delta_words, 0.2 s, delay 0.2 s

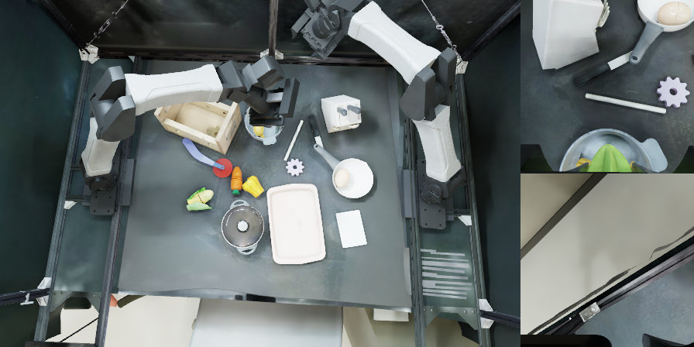R 122 854 580, -10 89 44, 75 36 -56, 72. L 21 893 374, 55 83 -8, -21 5 -98, 45. Camera 983, 0 97 23, 100 0 0

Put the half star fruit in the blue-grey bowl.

R right 0 tipaway 0 close 1 L right 2 down 40 away 3 tipnear 1 tipleft 4 close 5
